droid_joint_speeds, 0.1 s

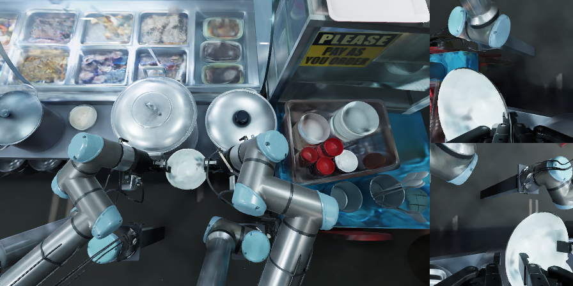R joints 70 -121 97 -56 -63 -22, 268 -124 452, 0 49 -87, 0 87 49, 27. L joints 39 -118 111 -107 -110 -53, 274 32 420, -2 -52 -85, 2 85 -52, 4. Camera 112 -132 1242, 30 -1 -95, -1 -100 0

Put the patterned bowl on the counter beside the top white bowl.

[0.00, -0.01, 0.00, 0.00, 0.00, 0.00, 0.70, 0.26, 0.00, 0.01, -0.06, 0.04, -0.02, 1.00]
